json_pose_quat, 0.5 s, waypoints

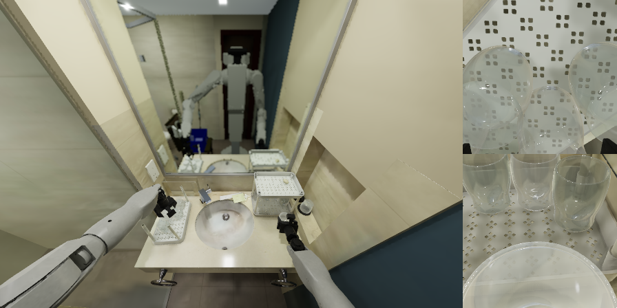R 573 -287 109, 92 -9 -39, -10 -100 0, 71. L 591 477 167, 0 -2 -100, -75 66 -1, 75. Base. Camera 153 61 983, 79 1 -61, 0 -100 0
{"right": {"position": [0.573, -0.287, 0.109], "rotation": [0.025, 0.834, -0.042, 0.550], "gripper": 0.071}, "left": {"position": [0.591, 0.477, 0.167], "rotation": [0.002, 0.415, -0.910, 0.008], "gripper": 0.075}, "base": [0.000, 0.000, 0.000]}

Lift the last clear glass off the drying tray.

{"right": {"gripper": 0.057}, "left": {"position": [0.568, 0.508, 0.166], "rotation": [0.000, 0.414, -0.910, 0.000], "gripper": 0.076}}
